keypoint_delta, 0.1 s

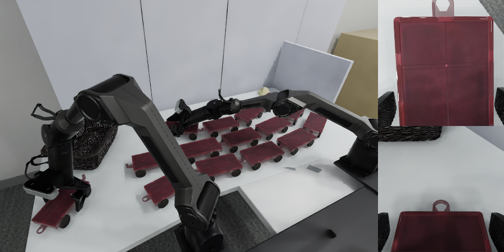R -96 527 731, -90 44 7, 8 1 100, 94. L -373 536 362, -16 95 -26, -97 -10 23, 94. Camera 569, 0 58 81, 100 0 0

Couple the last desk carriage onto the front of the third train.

R501502500500502494500502503 L500500500531503493469497508
